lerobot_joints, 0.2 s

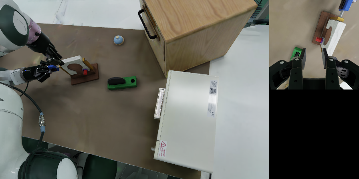R joints 25 17 6 -81 -1 96 -97, 549 -55 273, -2 0 -100, 78 63 -1, 36. L joints -18 17 5 -134 -118 103 149, 558 81 143, 35 -94 0, -93 -35 7, 15. Camera 296 -560 810, 29 24 -93, 21 -96 -18
{"right_j1.pos": 24.8, "right_j2.pos": 16.9, "right_j3.pos": 5.5, "right_j4.pos": -80.9, "right_j5.pos": -1.0, "right_j6.pos": 96.4, "right_j7.pos": -97.1, "right_grip.pos": 41, "left_j1.pos": -18.4, "left_j2.pos": 17.0, "left_j3.pos": 5.4, "left_j4.pos": -133.5, "left_j5.pos": -117.8, "left_j6.pos": 102.6, "left_j7.pos": 149.1, "left_grip.pos": 18}

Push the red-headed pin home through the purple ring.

{"right_j1.pos": 24.8, "right_j2.pos": 16.9, "right_j3.pos": 5.5, "right_j4.pos": -80.9, "right_j5.pos": -1.0, "right_j6.pos": 96.4, "right_j7.pos": -97.1, "right_grip.pos": 41, "left_j1.pos": -18.5, "left_j2.pos": 17.6, "left_j3.pos": 5.5, "left_j4.pos": -133.3, "left_j5.pos": -117.5, "left_j6.pos": 101.9, "left_j7.pos": 152.2, "left_grip.pos": 5}
